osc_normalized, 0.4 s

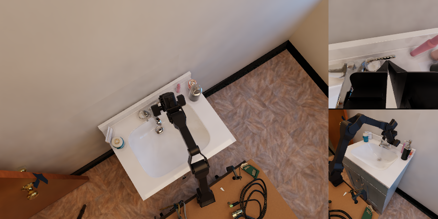R 558 -103 66, 62 -10 -77, -18 -98 -1, 0. Camera 195 135 1475, 22 -14 -96, -54 -84 0

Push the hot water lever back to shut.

[-0.059, 0.001, 0.098, 0.000, 0.000, 0.000, 1.00]
